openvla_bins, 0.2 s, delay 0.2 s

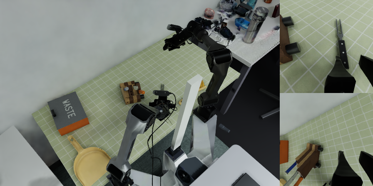R 162 -265 1355, -54 34 77, 81 -3 58, 33. L 130 51 1353, 9 -21 97, 99 8 -7, 40. Camera 1147, 0 -61 -79

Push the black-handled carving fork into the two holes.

128 128 128 128 128 128 84 128 128 132 128 128 128 103
